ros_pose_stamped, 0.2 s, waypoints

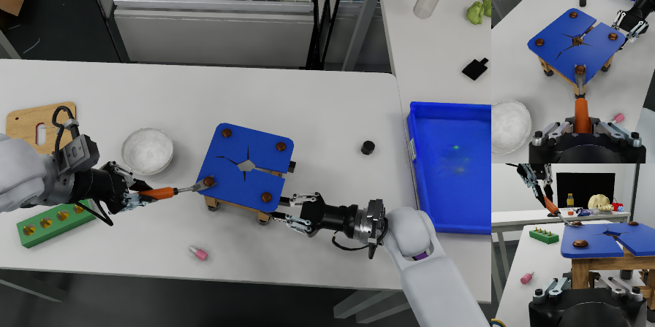R 478 -7 86, 20 95 -24, 98 -20 0, 24. L 450 217 176, 25 -45 -86, -88 -47 -1, 21. Camera 167 14 896, 45 3 -89, 7 -100 0
right_pose: {position: {x: 0.4779, y: -0.0068, z: 0.0863}, orientation: {x: -0.611, y: -0.497, z: -0.478, w: 0.389}}
right_gripper: {position: 0.0241}
left_pose: {position: {x: 0.4504, y: 0.2169, z: 0.1755}, orientation: {x: 0.825, y: -0.500, z: 0.230, w: 0.132}}
left_gripper: {position: 0.0209}

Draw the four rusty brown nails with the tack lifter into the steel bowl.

right_gripper: {position: 0.0000}
left_pose: {position: {x: 0.4468, y: 0.2210, z: 0.1637}, orientation: {x: 0.808, y: -0.489, z: 0.283, w: 0.164}}
left_gripper: {position: 0.0000}
